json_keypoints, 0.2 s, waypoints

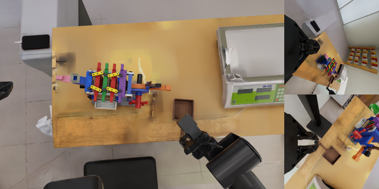R 233 -356 135, 21 16 -96, 60 -80 -1, 18. L 438 254 299, 58 -57 -58, -70 -71 0, 0. Camera 206 -187 1113, 21 -1 -98, -6 -100 0
{"right": {"points": [207.6, -375.1, 250.7, 221.1, -340.3, 135.1, 244.0, -370.7, 134.9]}, "left": {"points": [368.0, 323.1, 368.0, 430.7, 246.9, 299.0, 444.8, 261.2, 298.9]}}

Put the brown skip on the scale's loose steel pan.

{"right": {"points": [209.1, -399.3, 264.8, 228.6, -373.2, 148.9, 240.4, -389.4, 148.9]}, "left": {"points": [368.2, 323.4, 367.8, 430.9, 247.2, 298.7, 445.0, 261.5, 298.7]}}
